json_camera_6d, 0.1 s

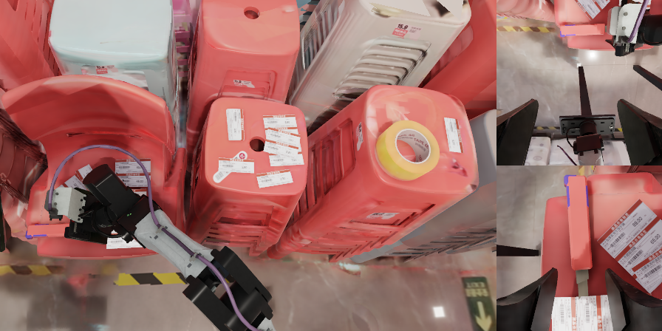R -380 135 861, -88 21 43, -3 -93 38, 54. L -422 100 570, -15 -11 98, 99 0 15, 87. Camera 975, 17 -36 -92
{"right": {"position": [-0.380, 0.135, 0.861], "rotation": [-0.479, -0.314, -0.820, -0.034, -0.926, 0.375], "gripper": 0.054}, "left": {"position": [-0.422, 0.100, 0.570], "rotation": [0.014, -0.994, -0.106, 0.988, -0.002, 0.155], "gripper": 0.087}}

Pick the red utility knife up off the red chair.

{"right": {"position": [-0.389, 0.136, 0.856], "rotation": [-0.455, -0.292, -0.841, -0.069, -0.930, 0.360], "gripper": 0.054}, "left": {"position": [-0.422, 0.100, 0.570], "rotation": [0.014, -0.994, -0.106, 0.988, -0.002, 0.155], "gripper": 0.087}}
